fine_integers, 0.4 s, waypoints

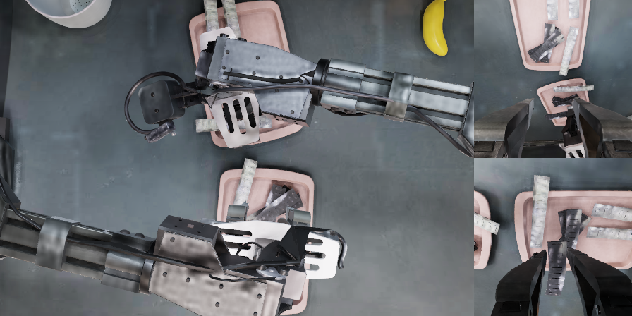R 116 13 83, 0 -1 -100, 97 25 0, 21. L -44 -27 181, 27 -2 -96, 8 100 1, 46. Camera -8 -11 854, 5 3 -100, 2 -100 -3
11579,1276,8349,19228,24754,-169,2107,-4394,-2669,18095,1232,28657,-58,4576

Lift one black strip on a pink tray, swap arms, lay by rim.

9362,-621,12962,27435,15296,-122,1426,-4393,-2668,18094,1231,28657,-57,4590
